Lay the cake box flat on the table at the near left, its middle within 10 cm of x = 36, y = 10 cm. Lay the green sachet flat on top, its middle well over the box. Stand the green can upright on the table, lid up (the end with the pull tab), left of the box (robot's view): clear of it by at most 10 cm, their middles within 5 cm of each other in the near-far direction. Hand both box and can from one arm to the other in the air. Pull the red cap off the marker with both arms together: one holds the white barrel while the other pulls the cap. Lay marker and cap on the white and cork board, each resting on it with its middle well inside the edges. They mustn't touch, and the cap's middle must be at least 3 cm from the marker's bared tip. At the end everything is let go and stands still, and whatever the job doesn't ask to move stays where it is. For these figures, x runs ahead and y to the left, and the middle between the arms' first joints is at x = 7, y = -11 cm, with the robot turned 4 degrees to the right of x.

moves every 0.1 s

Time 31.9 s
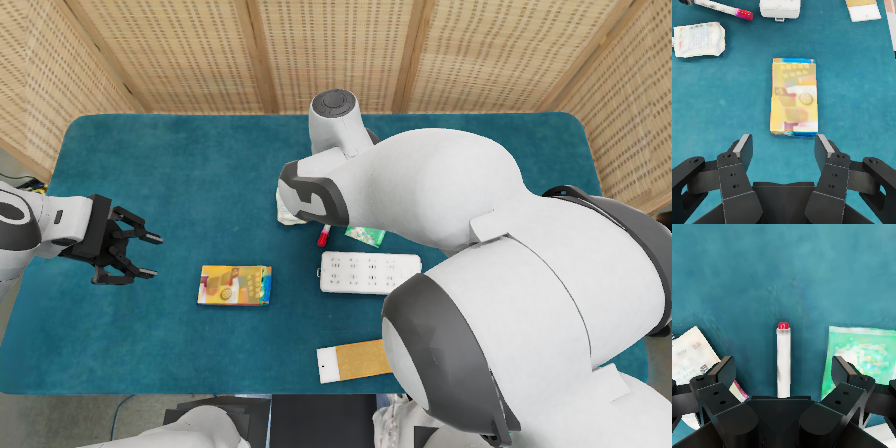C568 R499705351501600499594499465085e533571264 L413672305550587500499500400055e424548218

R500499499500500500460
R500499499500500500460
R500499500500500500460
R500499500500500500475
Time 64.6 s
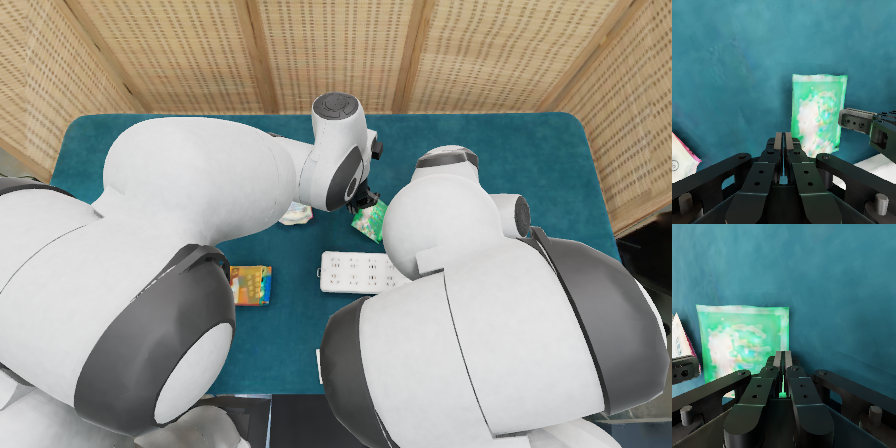C568 R529712335445579527572561467001e522571257 L508699341514599493590484460001e453565266

R493514496497499498499 L487501510491500476499
R495514495497499498499 L493500509490500474499
R497514494497499498499 L499500507490500473499
R498514493497499498499 L506501506490500472540
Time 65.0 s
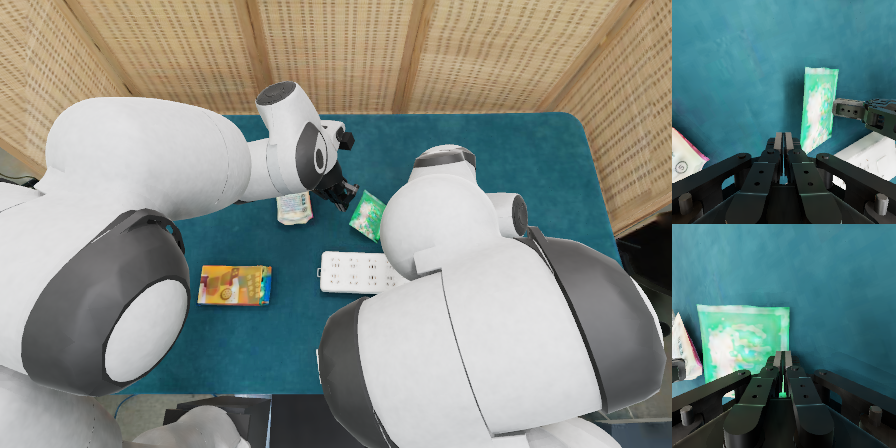C568 R528712335445579527572561468001e521571257 L503698342535592482584461464001e444565270

R498514493497499498499 L512501507491500472540
R498514493497499498499 L516501509491500471540
R498514493497499498499 L517501511491499471540
R498514493497499498499 L520507511492499474531
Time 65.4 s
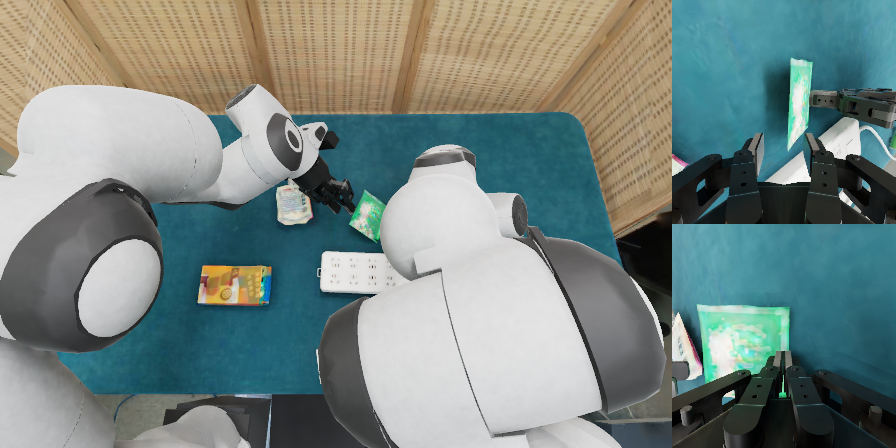C568 R528712335445579527572561468001e521571257 L503697340555579472573439469042e438568275

R498514493497499498499 L522513511494498477520
R498514493497499498499 L528516509497498483509
R498514493497499498499 L532516507499498487500
R498514493497499498499 L528510508501498491500
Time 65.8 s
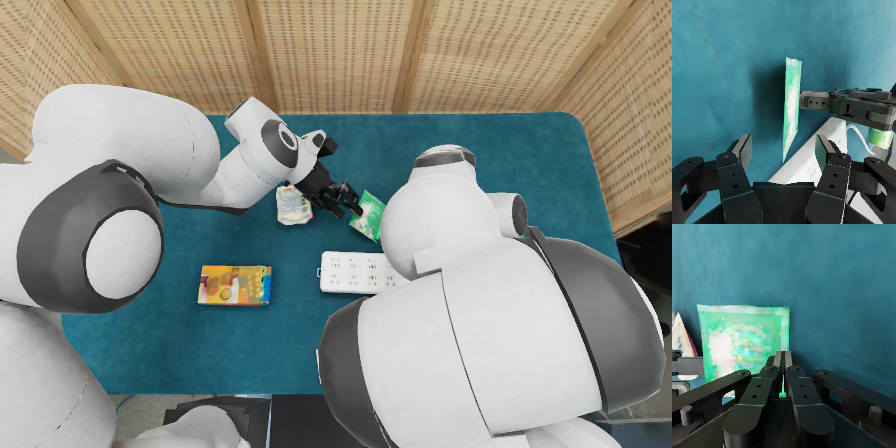C568 R528712335445579527572561468001e521571257 L508701338563570467565429473056e435573280

R498514493497499498499 L527504509502497493500
R498514493497499498499 L524502510503497494500
R498514493497499498499 L523501510503497494500
R498514493497499498499 L519502511503496495500
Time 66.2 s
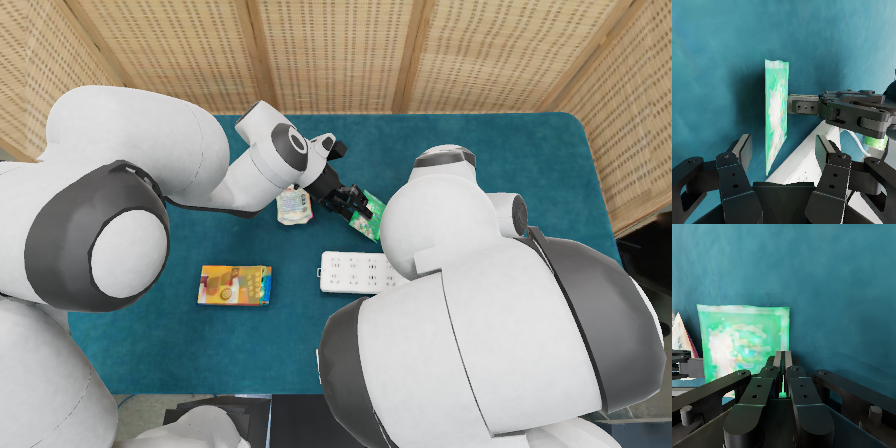C568 R528712335445579527572561468001e521571257 L513701336564569466563428472056e436574281

R498514493497499498499 L517503511502496495500
R498514493497499498499 L516504510502496495500
R498514493497499498499 L516504509502496495500
R498514493497499498499 L517504509502496495500
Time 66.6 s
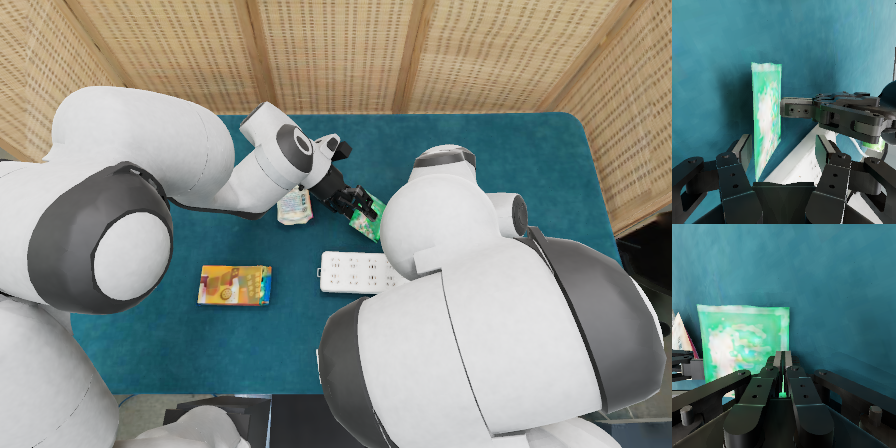C568 R528712335445579527572561468001e521571257 L515701336564569467563428472056e437574281

R498514493497499498499 L518505508502496496500
R498514493497499498499 L516505508502496496500
R498514493497499498499 L513505509502496496460
R498514493497499498499 L511504510501496496460
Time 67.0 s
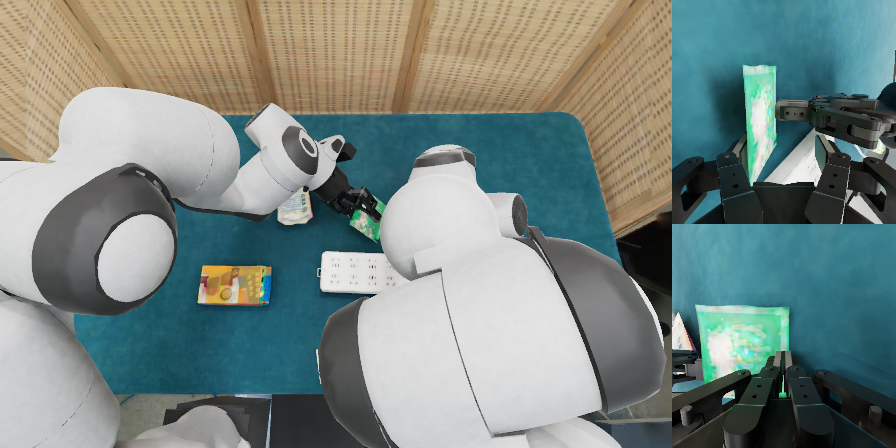C568 R528712335445579527572561468001e521571257 L517701335564569467563428471048e438574281

R498514493497499498499 L510504510501496495460
R498514493497499498499 L510503509501496495460
R497514493497499498499 L511502508500496495473
R496514493497499498499 L511501508500496495485
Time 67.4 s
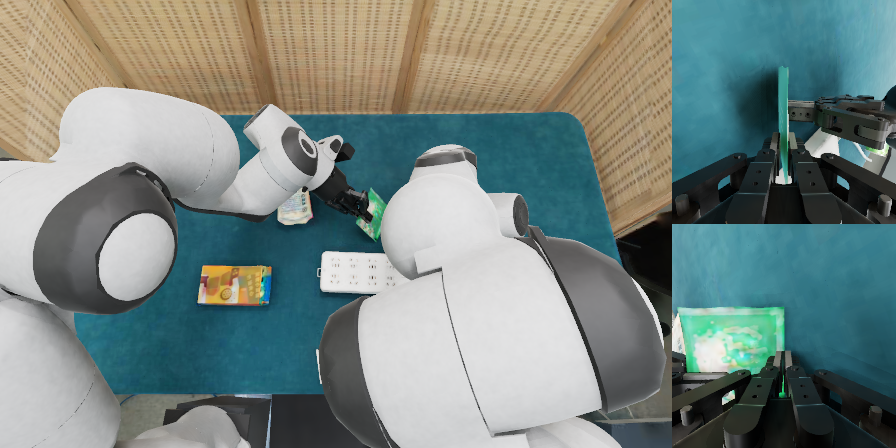C568 R529712336445579527572561468001e521571257 L517702336564570468564429471006e438575281

R496514493497499498499 L513500507500497495494
R496514493497499498499 L513500507500497495494
R496514493497499498499 L513500507500497495494
R496514493497499498499 L513500507500497495494
R496514493497499498499 L513500507500497495494
R496514493497499498499 L513500507500497495494
R496514493497499498499 L513500507500497495494
R496514493497499498499 L513500507500497495494
R496514493497499498499 L513500507500497495494
R496514493497499498499 L513500507500497495494
R496514493497499498499 L513500507500497495494
R496514493497499498499 L513500507500497495494
R496514493497499498499 L513500507500497495494
R496514493497499498499 L513500507500497495494
R496514493497499498499 L513500507500497495494
R500501491497499498499 L513500507500497495494
R503488490497499498499 L513500507500497495494
R506473489497499498499 L508484509501497495494
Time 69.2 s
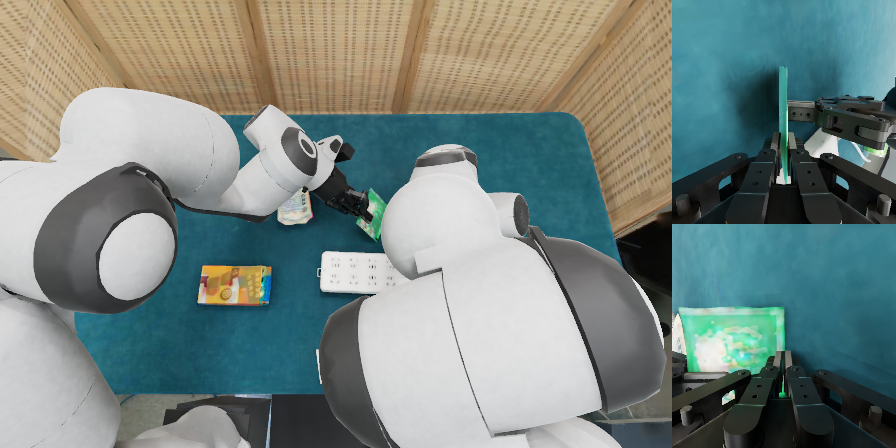C568 R529711336445579527573561468001e522570256 L517702336565569468564428473006e438574281

R507459488497499498499 L503468511501498495494
R505440486497500499499 L487451510501498496494
R501426484497501500499 L471439507501497498494
R515428468494504499540 L449445494501493499494
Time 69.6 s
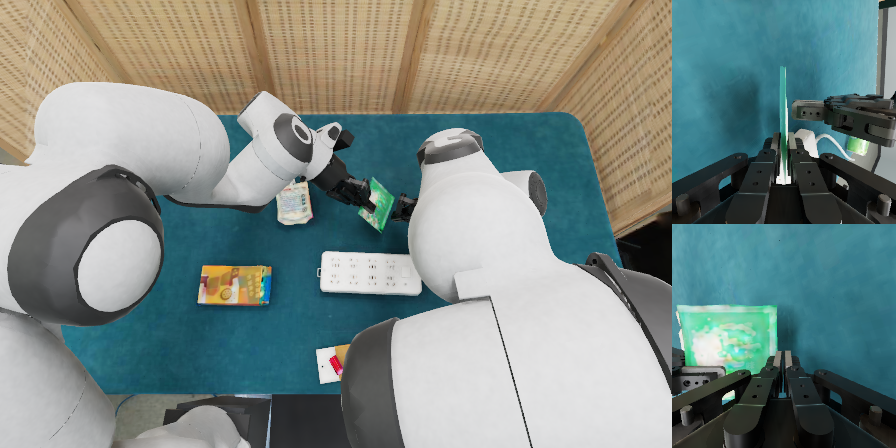C568 R534698336450583524577555468002e528563249 L516691339568567469561425473006e436571277

R528437454491507499540e622444427 L433456479501491501494
R523458454492506502540 L445475474501493502494
R529471447492507502540 L438488463501492502494
R539479443491507500540 L433495458502491501494
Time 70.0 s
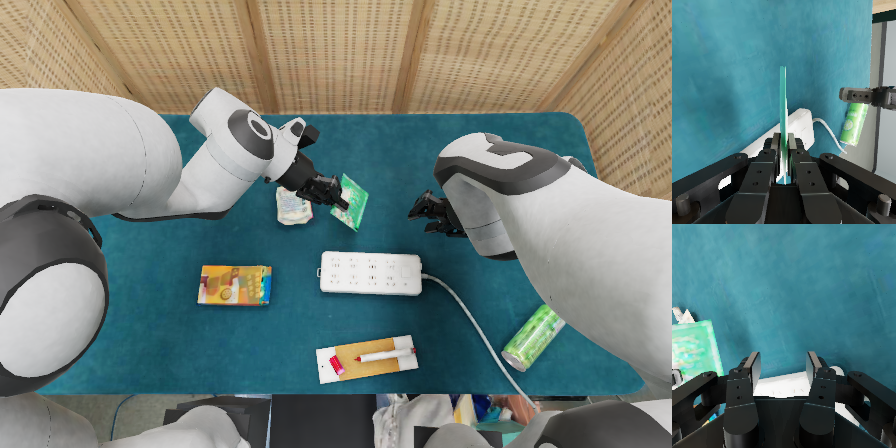C568 R546688326457589517578546458048e552551234 L500683334570567474564426479006e432561265

R550483440489509496540e600493426 L422498453502489501494
R554482439490510496531e581498419 L413497450502488501494
R555479440492511495518 L410494449502487501494
R555478442493511494505 L412492449503487501494
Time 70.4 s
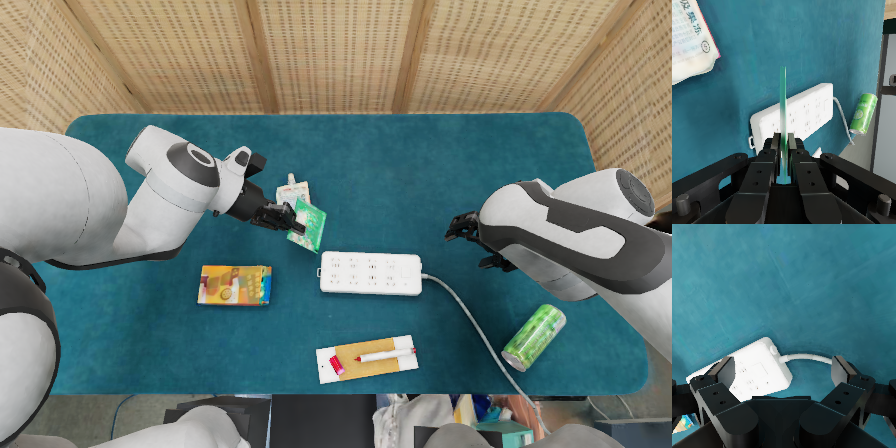C568 R566686308467594507577531445085e570549218 L476685321571568481566426487006e429554253

R553479443493511493500 L415491449503487500494
R553480444492511491500 L418492450503487500494
R554482445492511490500 L421494451503488499494
R555483446492510489500 L422497451503489499494
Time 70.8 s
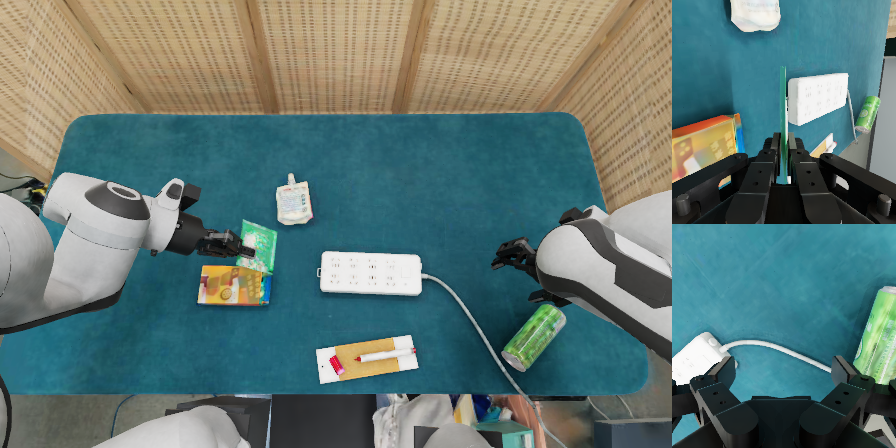C568 R586682291476597498573517433085e572550202 L451685308574567493567426496006e427550241

R556488447493510488500 L438509460502493500494
R557492447493510487500 L455520469502495500494
R543514458496508488500 L476528480
R529534470498506491500 L489535488
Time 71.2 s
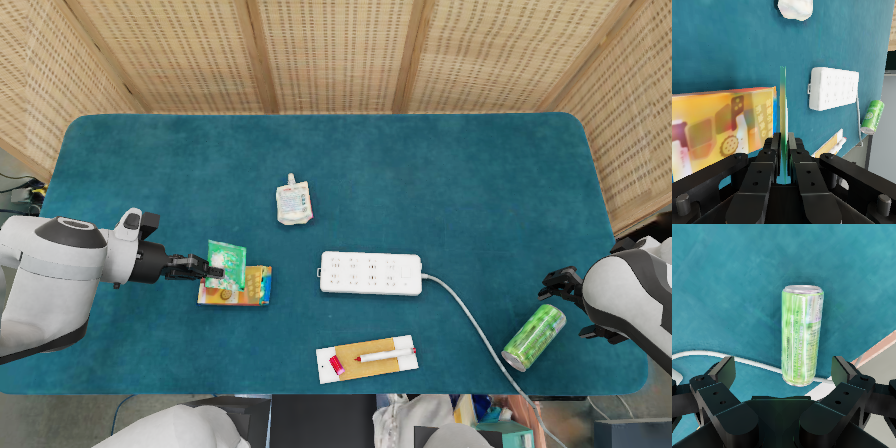C568 R603682275485598491567503426085e569550196 L438689300575566499566425499006e424550239

R511543484500503493500 L494530494
R504547493499501494500 L496522498
R502535498499499495500 L496513502
R501521502499498496500 L496507505
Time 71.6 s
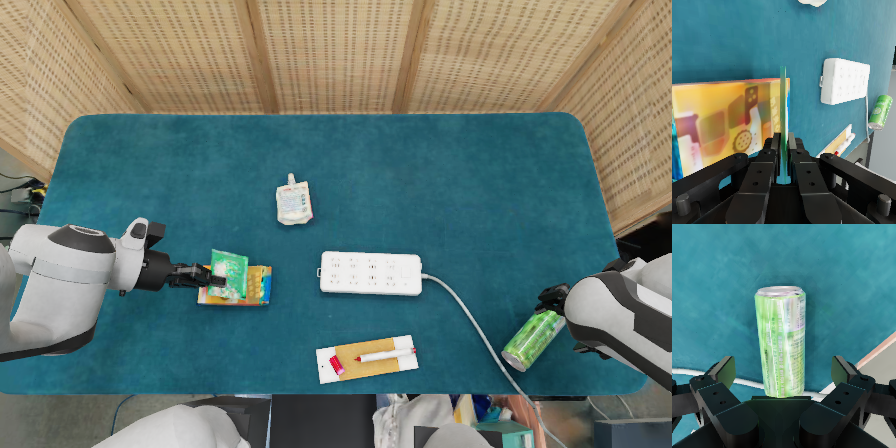C568 R605693271488599489564499423085e570549204 L438694298575566497566425500005e421551243

R500510506501498497500 L495504506
R499503508503498499500 L496504505
R499499509504499499500 L496504504
R498499509504499499500 L496504504
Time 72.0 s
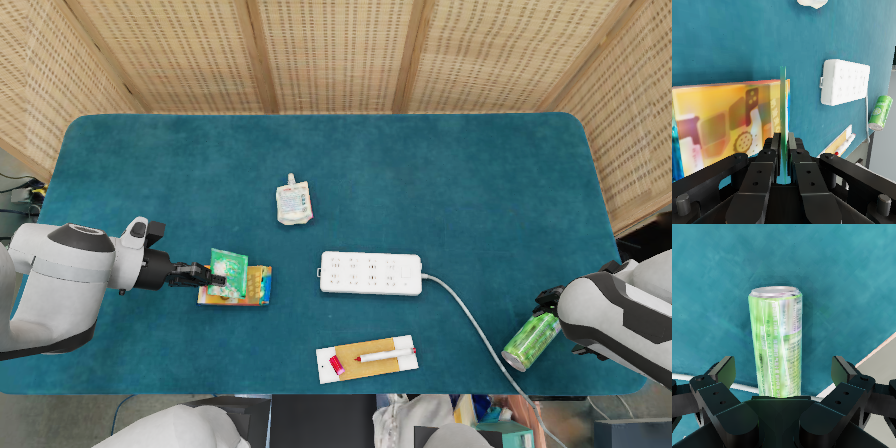C568 R606695270489599488565498424085e570549208 L438694298575566497566425499005e421551243

R498499509504499499500 L496504504
R498499509503499499500 L496504504
R498499509503499499500 L496504504
R498499509503499499500 L496504504
R498499509503499499500 L497504503
R498499509503499499500 L498504502
R498499508503499499500 L499503502
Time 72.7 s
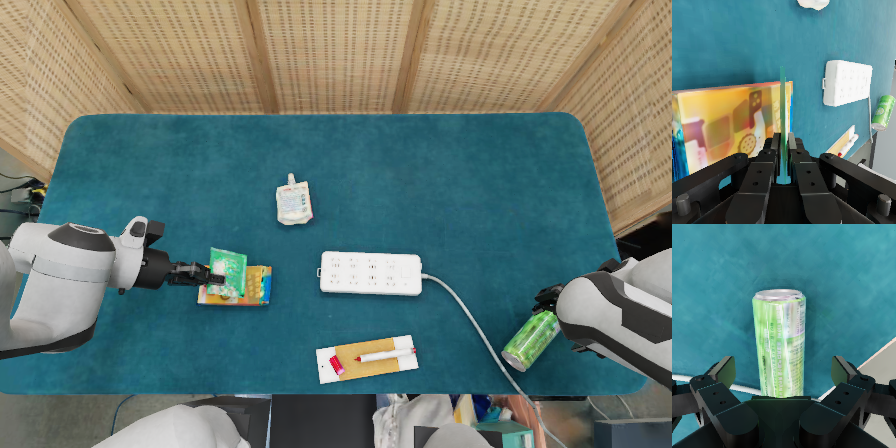C568 R606695272490599489565498424085e570549208 L437695299574567498567426498005e421552244

R498499505 L499502501
R498499502 L499501502
hold
hold
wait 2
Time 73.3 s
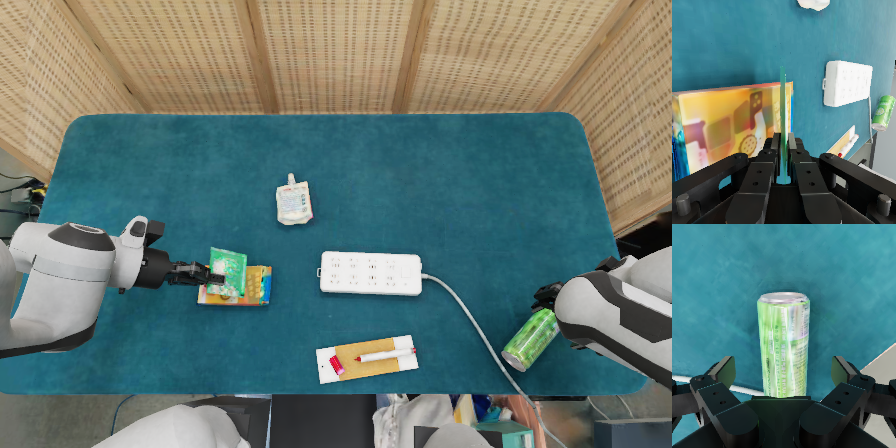C568 R605695273490599490566499425085e571549208 L437695299574567498567426498005e421552244

R498509498 L501503496
R497518497501500501500 L502505492
R495529495 L503507487
R495538492 L505508484
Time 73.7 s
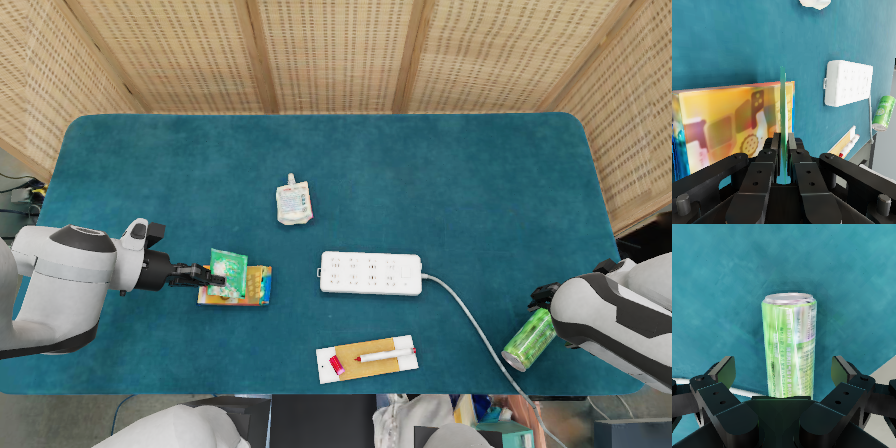C568 R604698273488599494564503424085e571549212 L437696298575566498566425498005e420552245

R498541491498498499500 L504509486
R501540490496497497500 L503508489
R504530490496497496500 L502506493
R505519491495497496500 L502504494
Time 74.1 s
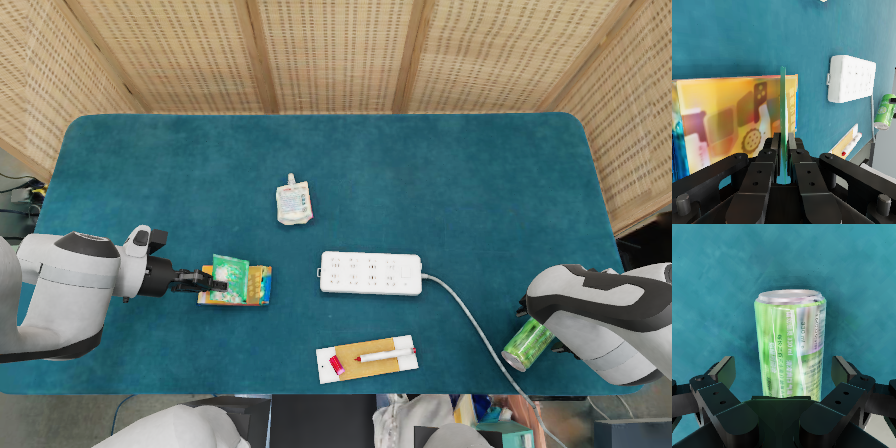C568 R603708272489599493565502424085e568550227 L438698296575566499566425498005e420552246

R504510495497498498500 L499506495499500501527
R502504499 L496509495499500501527
R501501501 L490512495499500501527
L485513496500501501516
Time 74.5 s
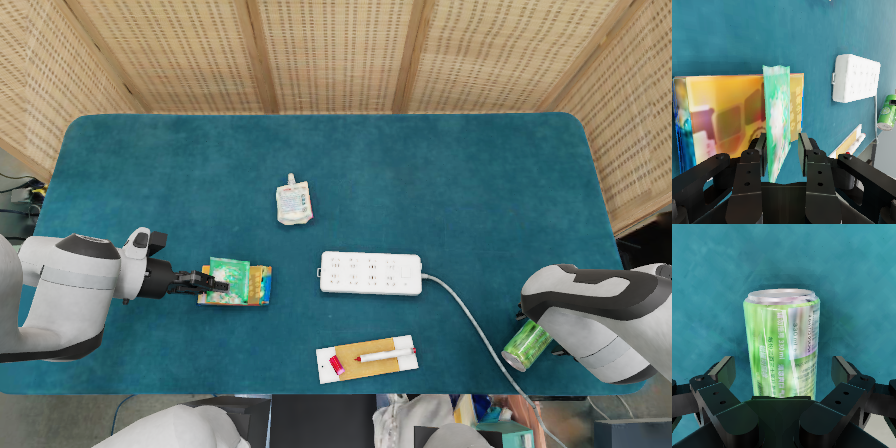C568 R603709271490599492565500424085e567551231 L437700296574567499567426499029e419553247

L479509497500501500505
L474506498
L471503498
L469500496
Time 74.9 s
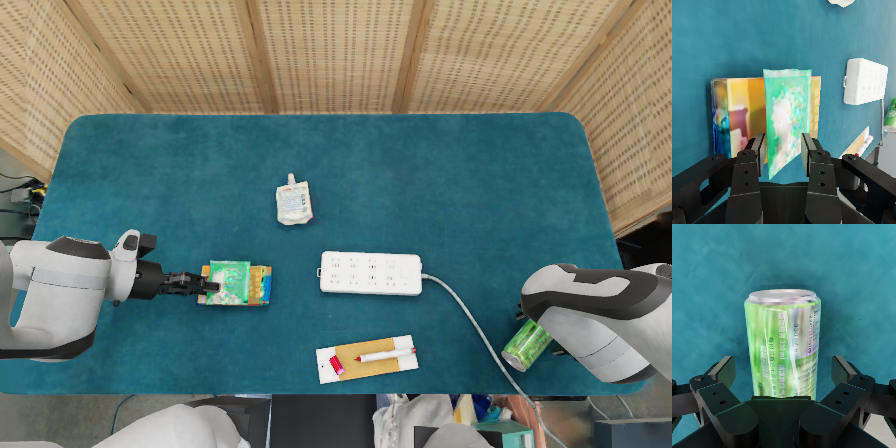C568 R603709271490599492565501424085e567551231 L430702297574568501568426499032e416554250

L471486495498503499500
R501502499 L472473495498503499500
R502502498 L471453499498502500540
R503501498 L470436503498501501540
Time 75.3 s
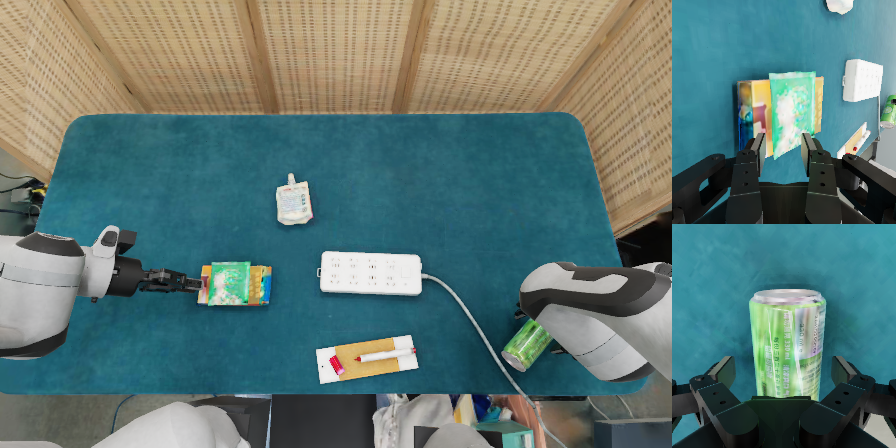C568 R603709271489599492566501425085e567551231 L422697298575566500566425498038e414554247

R503501498 L473427510498500504540
R503501498 L476424515498499506540
R502501498 L483436511497499506530
R502501498 L489449506497500506519
